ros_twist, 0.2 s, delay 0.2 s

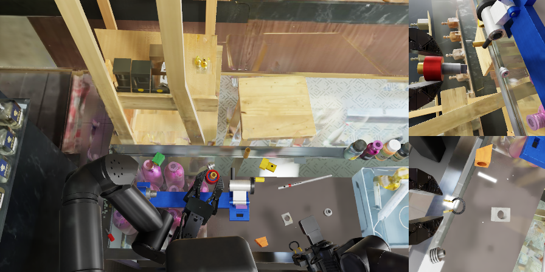R 170 -338 47, 14 7 -99, 40 -92 -1, 36. L 393 -28 188, 89 -32 -32, 39 91 15, 43. Camera 52 12 1342, 39 -1 -92, 2 -100 2

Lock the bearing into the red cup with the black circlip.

right_twist: {linear: {x: 0.005, y: 0.002, z: -0.040}, angular: {x: 0.00, y: 0.00, z: 0.00}}
right_gripper: {position: 0.037}
left_twist: {linear: {x: 0.000, y: 0.000, z: 0.000}, angular: {x: 0.00, y: 0.00, z: 0.00}}
left_gripper: {position: 0.000}
